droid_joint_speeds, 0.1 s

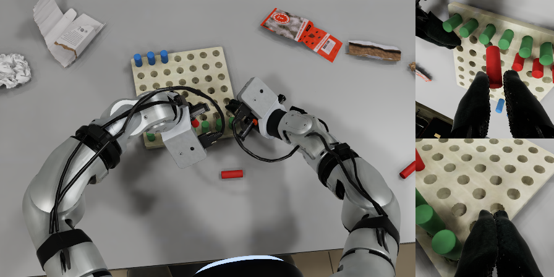R joints -44 -33 73 47 62 -4 22, 401 -61 23, 59 64 -50, 74 -67 1, 0. L joints -77 35 -84 25 23 -25 -44, 360 26 98, 27 -30 -92, -20 91 -35, 12. Camera 7 31 963, 34 -4 -94, -11 -99 0

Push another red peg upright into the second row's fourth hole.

[-0.01, -0.02, 0.00, -0.07, 0.01, 0.03, -0.03, 1.00, -0.16, -0.53, -0.26, 0.37, 0.35, 0.06, -0.19, 1.00]
